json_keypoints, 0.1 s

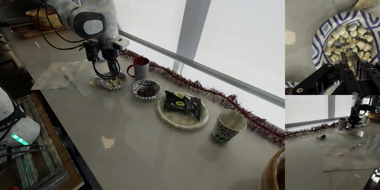R 444 -6 59, 2 0 -100, 36 93 1, 15. Camera 140 -544 480, 51 54 -67, 74 -67 2
{"arm": {"points": [441.7, -6.4, 179.4, 437.4, -22.4, 59.3, 449.9, 10.2, 59.6]}}

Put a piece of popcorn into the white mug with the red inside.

{"arm": {"points": [438.7, -9.9, 185.3, 431.9, -26.4, 65.3, 444.5, 6.4, 65.3]}}
